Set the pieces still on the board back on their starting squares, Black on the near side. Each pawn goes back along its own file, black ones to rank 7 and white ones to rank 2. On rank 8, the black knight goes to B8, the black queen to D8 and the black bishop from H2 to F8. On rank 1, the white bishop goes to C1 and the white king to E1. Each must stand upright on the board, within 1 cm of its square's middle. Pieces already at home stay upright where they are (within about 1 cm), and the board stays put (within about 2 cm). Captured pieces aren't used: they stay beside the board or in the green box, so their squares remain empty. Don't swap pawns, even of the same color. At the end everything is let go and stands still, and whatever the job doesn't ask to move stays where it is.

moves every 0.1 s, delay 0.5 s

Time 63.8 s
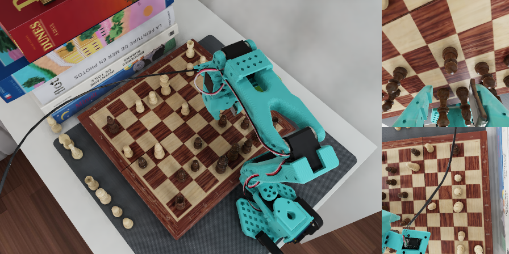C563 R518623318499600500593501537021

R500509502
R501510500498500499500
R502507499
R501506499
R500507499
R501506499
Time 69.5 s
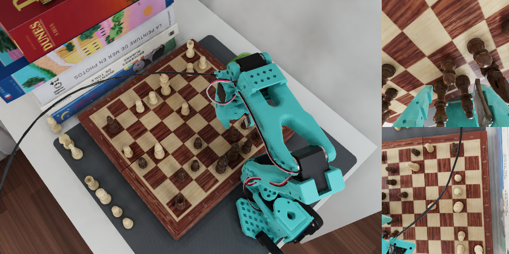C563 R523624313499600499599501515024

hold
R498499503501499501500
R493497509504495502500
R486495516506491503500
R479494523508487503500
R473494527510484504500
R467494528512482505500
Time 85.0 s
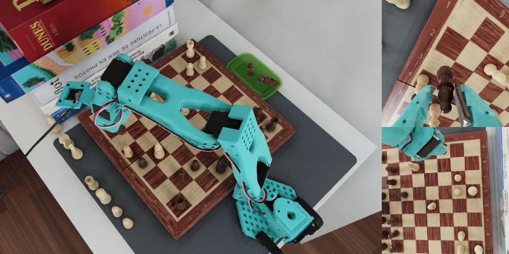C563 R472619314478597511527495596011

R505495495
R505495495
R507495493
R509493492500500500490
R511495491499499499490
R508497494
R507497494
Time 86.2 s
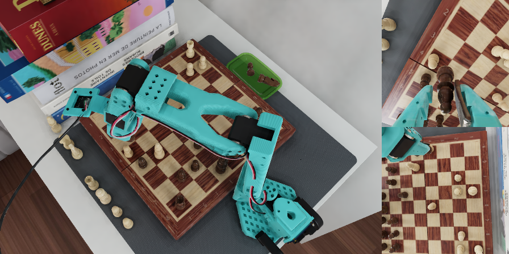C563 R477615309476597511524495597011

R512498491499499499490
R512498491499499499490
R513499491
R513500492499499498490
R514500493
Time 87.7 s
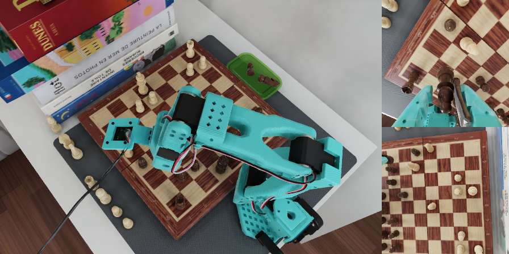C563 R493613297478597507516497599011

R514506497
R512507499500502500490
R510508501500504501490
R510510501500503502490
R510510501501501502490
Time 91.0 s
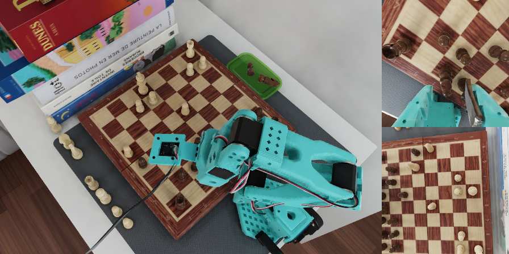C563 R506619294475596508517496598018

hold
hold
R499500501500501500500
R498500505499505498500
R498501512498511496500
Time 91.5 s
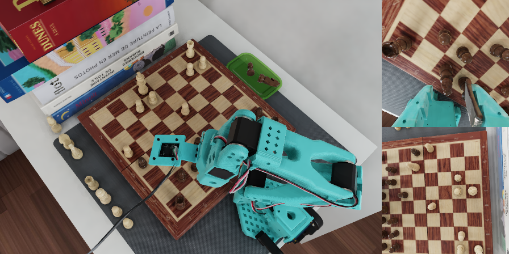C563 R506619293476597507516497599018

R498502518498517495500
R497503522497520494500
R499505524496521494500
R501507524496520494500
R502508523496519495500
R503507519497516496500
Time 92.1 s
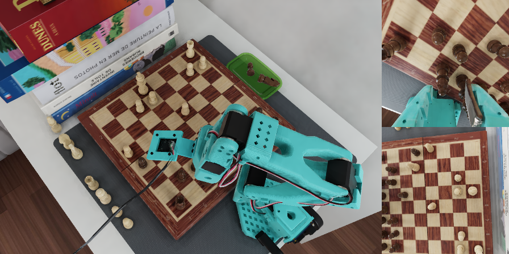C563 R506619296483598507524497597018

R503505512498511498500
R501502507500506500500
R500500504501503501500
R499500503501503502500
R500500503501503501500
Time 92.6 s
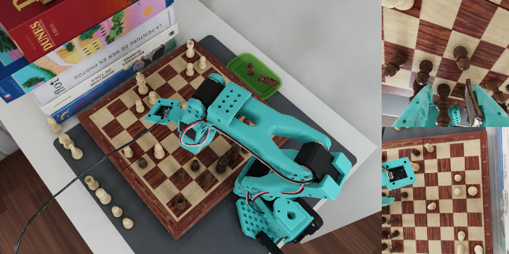C563 R506622305495600504549499587018

R500500502
R500500502
R500500502
R500500502
R500500502
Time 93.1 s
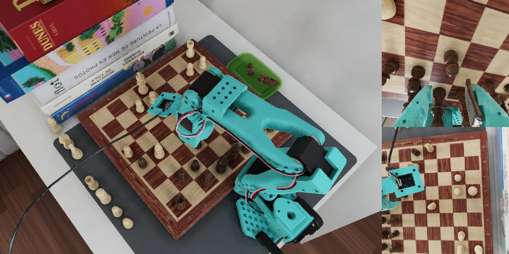C563 R507623308498600502555500584018

R500500502
R500500502
R500500502
R500500502
R500500502
R500500502
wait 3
R500504502
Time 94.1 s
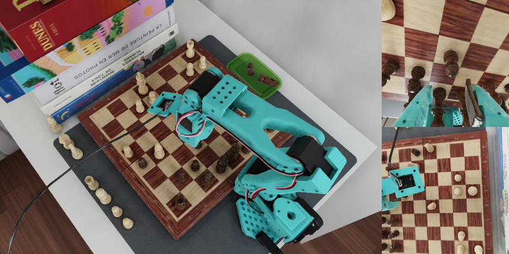C563 R507623308497600502556500583018

R501508501500501500500
R502509500499502499500
R502506500
R501506500
R501507499
R502506498
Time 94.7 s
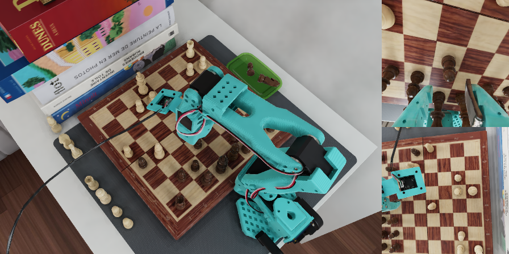C563 R506623309495600504557499582018

R502505500
R502505500499501499500
R502504500
R502504500499501499500
R502503500499501499482
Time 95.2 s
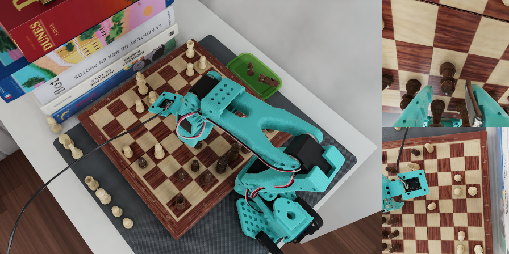C563 R506627309496600503558500581018

R502502500499501499482
R501501499500501500490
R501501499500500500490
R501501499500500499490
R501496500500500500490
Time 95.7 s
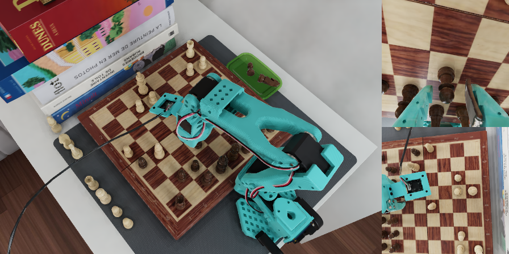C563 R506628310496600503559500581014

R500492501501500501490
R501490499502498502490
R503490498501496501490
R502493498501497501490
R500497500
hold
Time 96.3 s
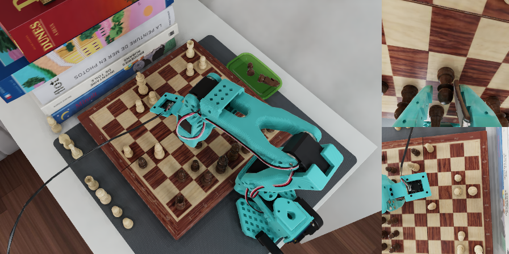C563 R507628310496600503560500580010

hold
hold
hold
hold
hold
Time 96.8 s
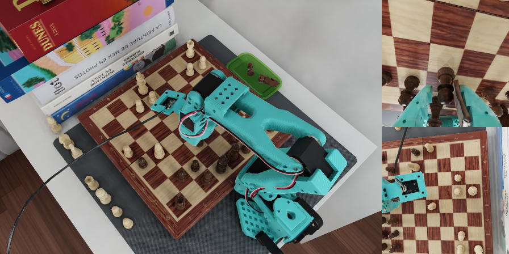C563 R507626309495600504559500580010

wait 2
R503501495499496499490
R505502491499492498490
R506502491499491499490
R506501491500491499490
R505502491500489499490
R505503492500487499490
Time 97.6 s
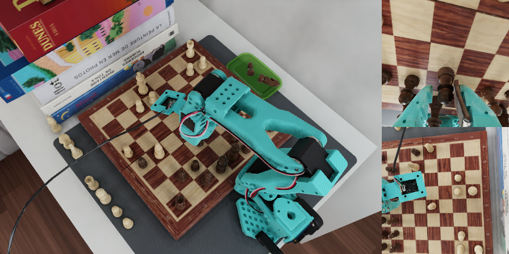C563 R507625309495600505558499581010

R501505494500489499490
R498507497500491500490
R498507498500494500490
R499507498499497499490
R499505498
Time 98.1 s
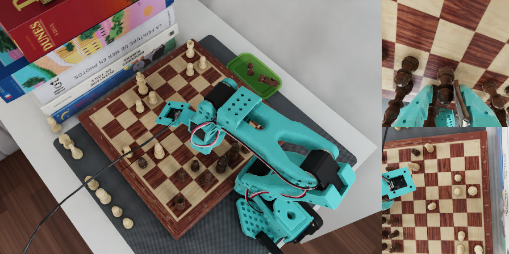C563 R510625306495600504545499589010

R498504499
R499503499500499500514
R499502499500499499508
R499502499500499500505
R499501499
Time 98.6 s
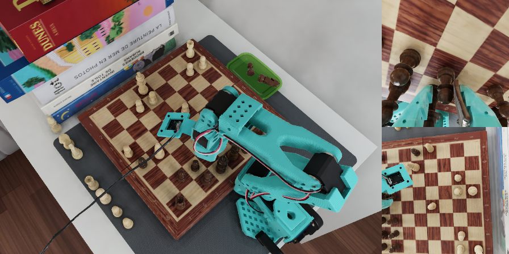C563 R511628304497600503536499593010

R499501499
R499501499
R498499498500498500500
R496495498501496501500
R496491499501497501500
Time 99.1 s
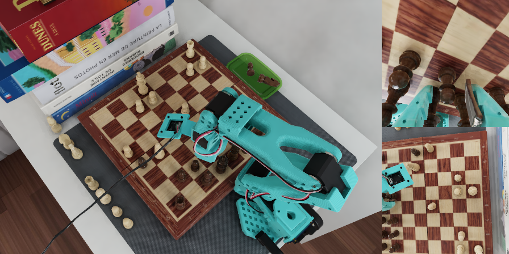C563 R511628304497600503536499593018

R498489499
R499490499
R499491499
R499495499
R498499499
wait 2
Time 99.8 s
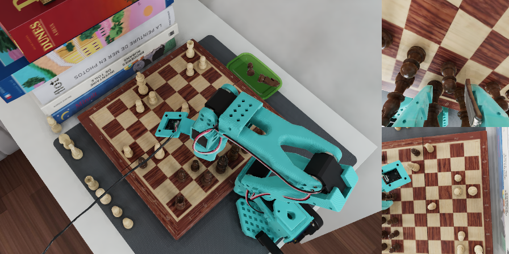C563 R510626304496600503534499594018

R498499499
R494497500
R490495501
R486494500500499500500
R482493500
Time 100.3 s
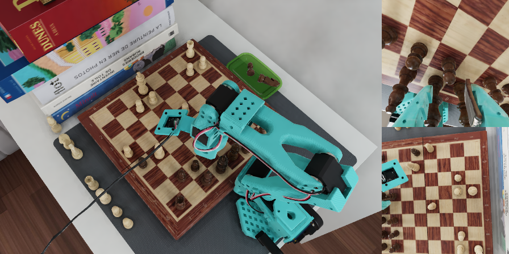C563 R510624304496600503534498594018

R478493499499499499500
R476494498
R475496496499498498500
R474497494
R474500493
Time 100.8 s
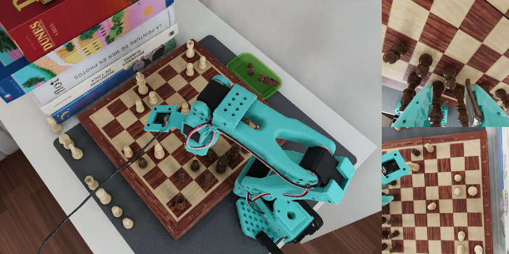C563 R505621305493600505531497595018

R476502492499499499500
R479503491
R482503491499499498500
R486504492
R492504495
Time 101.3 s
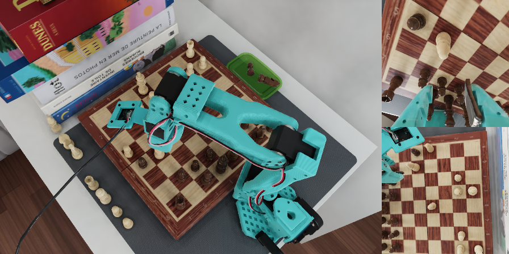C563 R492617304492600505529498596018

R498503497
R500502498
R500503498
R500503498
R500503498
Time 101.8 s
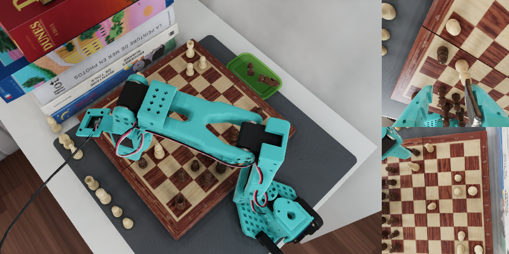C563 R483617301491600504528499596018

R500503499
R500503499
R500502498
R500502498
R500503499
R500503499
R500502498
R500502498
R500503499
R500503499
R500502498
R500502498
R500503499
R500503499
R500502499
R500502498
R500502499
R500503499
R500503498
R500502498
R500502499
R500508499
R500513499
R499515498
R499515498
R499515499
R500514498
R500510498
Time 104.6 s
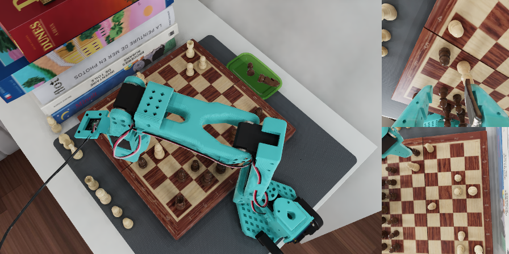C563 R483617301492600504527499596018

R500509498
R499510498
R500509498
R501508501499502498500
R502507503499503498500
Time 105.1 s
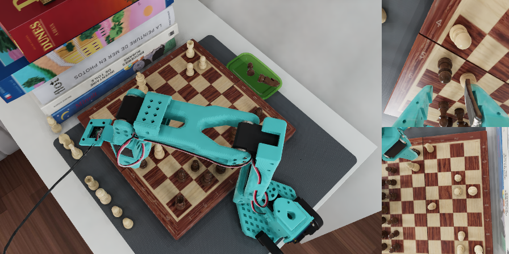C563 R482624301493600504527499596018

R501506503500503499500
R501505502
R501505503500503499500
R501504502499503499482
R501504501500502499482
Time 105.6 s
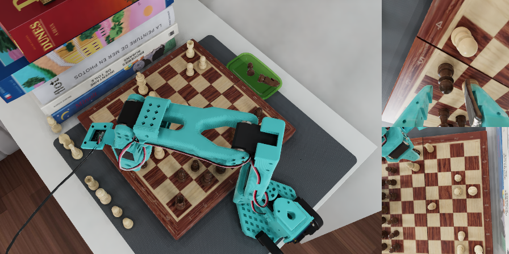C563 R482627301493600504527499596018

R501504501500502499490
R501503501500502499490
R501503501500502499490
R500498501500502500490
R499493502500502501490
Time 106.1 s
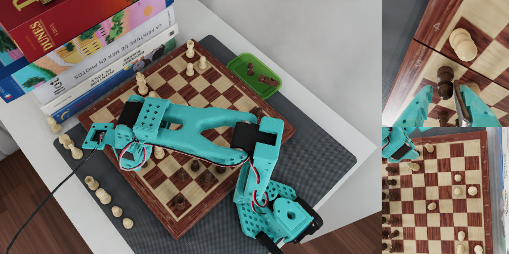C563 R482628301493600504528499596010

R499491498500498501490
R500491493500493499490
R500494494500495500490
R499497496
hold
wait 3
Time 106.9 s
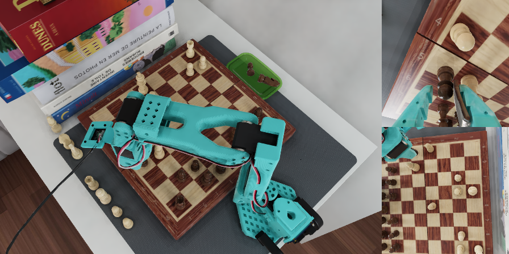C563 R483625300494600503526499596010

hold
hold
hold
hold
R503500496
R506500493
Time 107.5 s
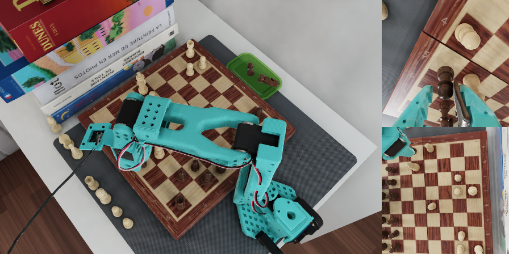C563 R482625300493600503525498597010

R507500491500499501490
R508501492
R508501492500499501490
R507501492
R508501492500499502490
R508501493
R508501493500499502490
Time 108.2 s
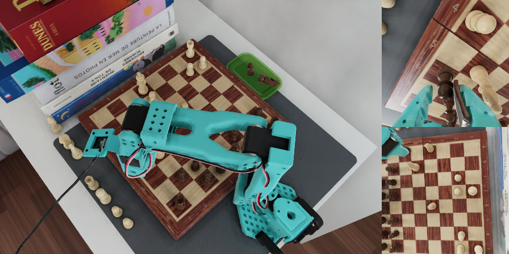C563 R485624297493600503522499597010

R507501493500499502490
R507503492500499502490
R507505493
R504503496
R502504498
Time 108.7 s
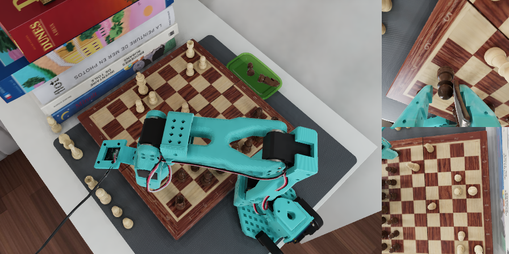C563 R489624293491600503520499598010

R502507498500501502490
R501507498
R500505499
R500505500500501499490
R501506500
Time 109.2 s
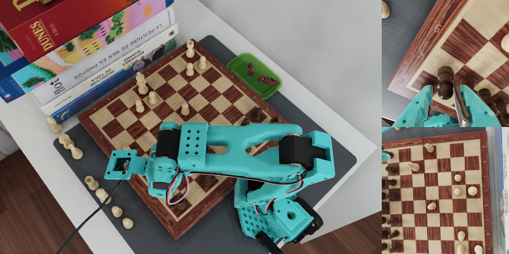C563 R492625290490599502518499598010

R501505500500501498514
R501503500500501499508
R501503500500501499505
R501503500
R501503500
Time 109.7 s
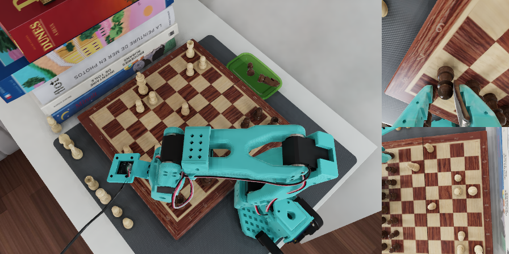C563 R493627289488599502518500598010

R500502500
R498498499500500501500
R497495498500499501500
R499492498
R501491499
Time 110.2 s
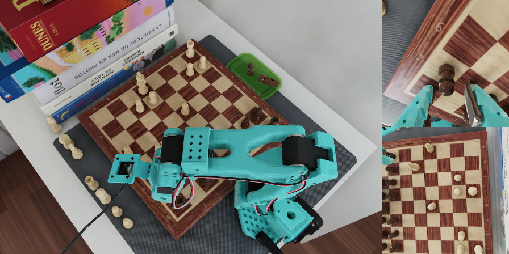C563 R493628289488599502518500598017

R501491500
R501491500
R500495500
hold
hold
